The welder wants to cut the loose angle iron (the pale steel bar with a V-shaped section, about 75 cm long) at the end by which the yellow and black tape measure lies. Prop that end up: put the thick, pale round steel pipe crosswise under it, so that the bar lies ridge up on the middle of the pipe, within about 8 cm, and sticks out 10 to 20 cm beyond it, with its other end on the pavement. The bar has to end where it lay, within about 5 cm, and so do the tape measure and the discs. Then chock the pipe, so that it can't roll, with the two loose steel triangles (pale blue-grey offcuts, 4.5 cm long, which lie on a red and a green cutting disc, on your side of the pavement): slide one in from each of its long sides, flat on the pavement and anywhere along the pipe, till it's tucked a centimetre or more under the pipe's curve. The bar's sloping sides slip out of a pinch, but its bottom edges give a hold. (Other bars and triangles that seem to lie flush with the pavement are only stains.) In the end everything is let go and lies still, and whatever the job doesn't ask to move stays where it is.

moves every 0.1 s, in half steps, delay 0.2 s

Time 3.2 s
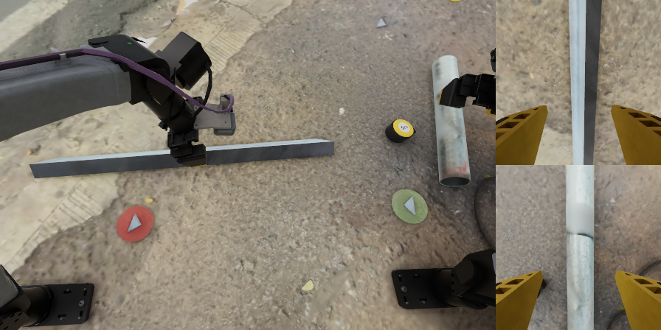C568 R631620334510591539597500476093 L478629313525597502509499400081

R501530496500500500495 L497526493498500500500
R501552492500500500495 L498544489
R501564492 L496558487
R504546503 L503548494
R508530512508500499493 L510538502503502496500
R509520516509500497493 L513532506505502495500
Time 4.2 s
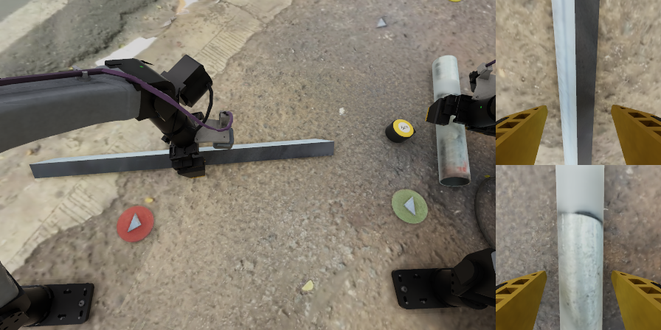C568 R631634331510592538597500475083 L477639310523597498509496400081

R503510509504498499489 L508520503505500497486
R503510509504498499489 L506524503503500496486
R503514507502498500494 L506526501503500496492
R501512504 L506524503
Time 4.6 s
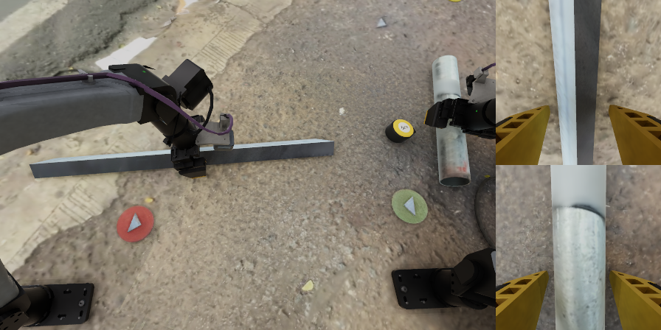C568 R631636331510592539597500475075 L477641310523597498508496400071

R501506504 L506518503
R501502504 L504518503
R501500504 L504518501
L504518501
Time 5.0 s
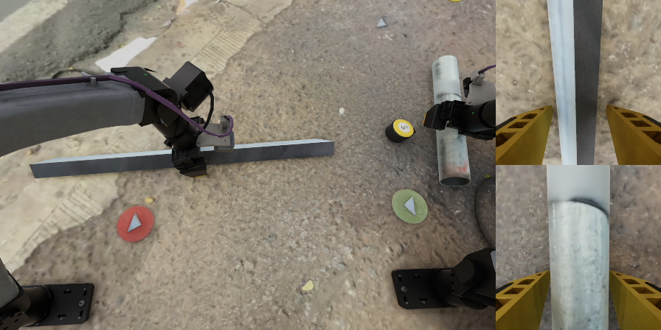C568 R631638331510592538597500475072 L477642310524597499508496400067

L502518500
L502518500
L502518500
L502518500
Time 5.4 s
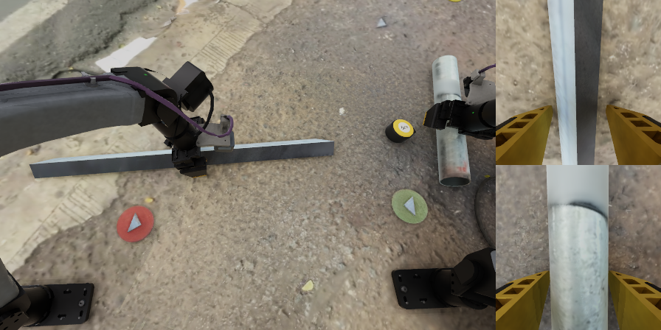C568 R631638332510591539597500475072 L477642310524597499508497400067

L502518500
L502518500
R500500500500500500492 L502518500504500499500
R500500500500500500492 L502518500506500499500
R500500500500500500460 L502518500506500499460
R500500500500500500460 L502518500504500501460
R500500500500500500460 L499518496502500502460
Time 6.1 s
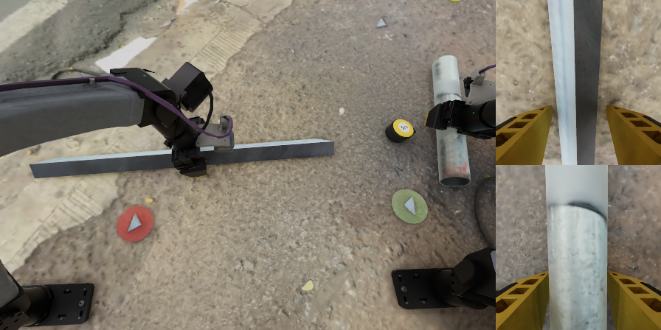C568 R632638332510591539597500475060 L477642310525597500508498400059

R500500500500500500460 L499518496502500502460
R500500500500500500460 L499518496502500502460
R500490500 L499508496500500500490
R500482500 L498500498
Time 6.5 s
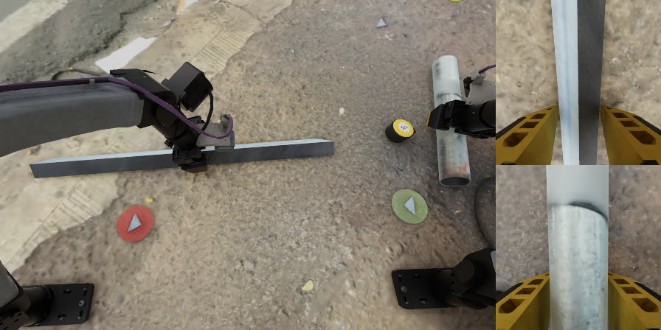C568 R631638332510591539597500475055 L478642310525597501508499400051

R500462502 L498480502499500494490
R500442502 L497460504500498490490
R500422502 L494438511501496484490
R501402506 L495416517502496478490
R502398513507500497490 L494402521502494474490
R505400517511500496490 L494394525503492472490
R506402521515500495490 L499386530507492471490
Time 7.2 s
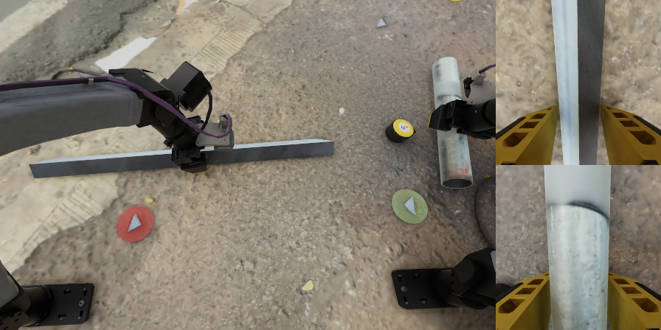C568 R631637329508594534597500475055 L477642310526596499508497400051

R506402525519500495490 L505380529511492469490
R507402530521500494490 L513376529513494470490
R509404532521500494490 L520374526515496470490
R510404534524500492490 L522370526518496469490
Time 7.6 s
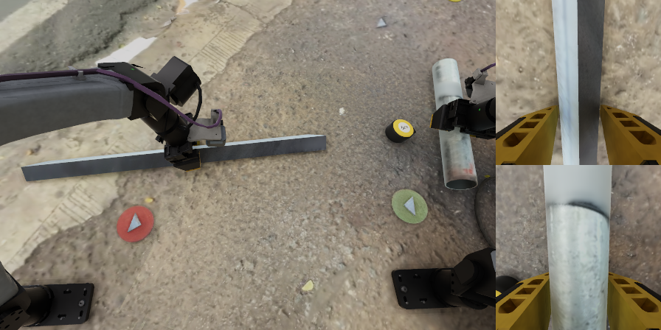C568 R630636328507595530597500475055 L473642311528596496511493401051

R510406536524500492490 L523364528518496467490
R510406536524500492490 L521358532518496467490
R510406538524500492490 L521360532518496467490
R509410540526500492490 L523364530520496467490
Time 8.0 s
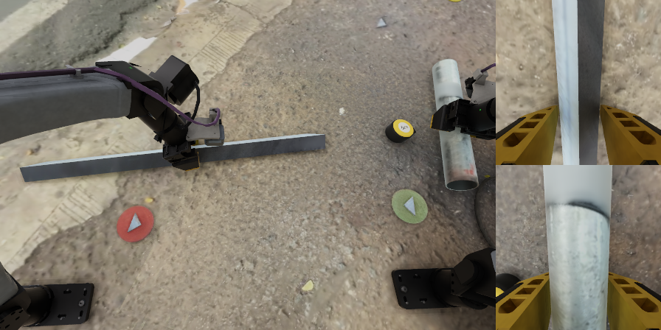C568 R630635327507596529597500475055 L473641311528596495512492401051

R512418547528500491490 L525360533522496467490
R512432547528500491490 L527360533522496467490
R512452539523500494490 L527362531522496467490
R508478526515502496490 L527364531522496469490
